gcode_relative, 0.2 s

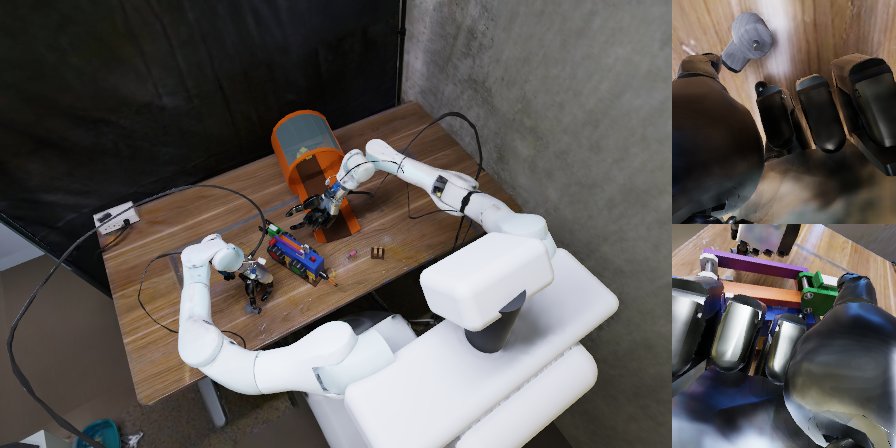R 567 95 176, 30 95 -12, 28 3 96, 45, tips 32 -130 246, 35 -186 246, 32 -137 143, 51 -142 133, 63 -143 118. L 423 301 45, -34 44 -83, 52 -65 -56, 38, tips -44 142 236, -44 189 236, -17 148 143, 1 156 132, 19 160 122. Camera -127 333 1249, 48 -28 -83, -50 -86 0

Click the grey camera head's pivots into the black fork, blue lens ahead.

T1 G91 G1 X0.0 Y0.0 Z0.0 A0.0 B0.0 C0.0 S48.1
T2 G91 G1 X-2.5 Y3.5 Z-6.5 A0.1 B-0.1 C0.5 S37.1
